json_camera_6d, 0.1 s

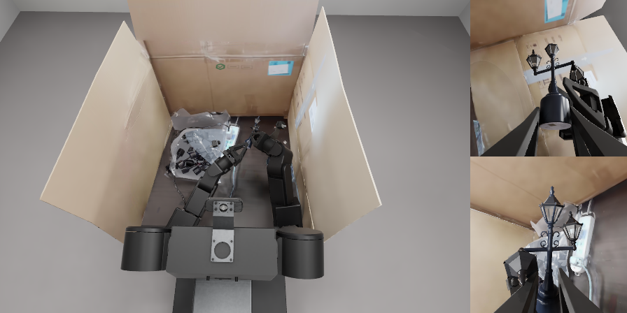R 78 -83 1150, -56 -43 70, 63 32 70, 21. L 43 -44 1157, 76 -65 5, -8 -17 -98, 32. Camera 1207, -1 -49 -87
{"right": {"position": [0.078, -0.083, 1.150], "rotation": [0.533, -0.841, -0.094, 0.633, 0.322, 0.704], "gripper": 0.021}, "left": {"position": [0.043, -0.044, 1.157], "rotation": [-0.644, -0.744, 0.177, -0.076, -0.168, -0.983], "gripper": 0.032}}

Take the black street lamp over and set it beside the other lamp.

{"right": {"position": [0.067, -0.087, 1.158], "rotation": [0.532, -0.843, -0.075, 0.623, 0.330, 0.709], "gripper": 0.021}, "left": {"position": [0.043, -0.044, 1.157], "rotation": [-0.644, -0.744, 0.178, -0.077, -0.168, -0.983], "gripper": 0.000}}
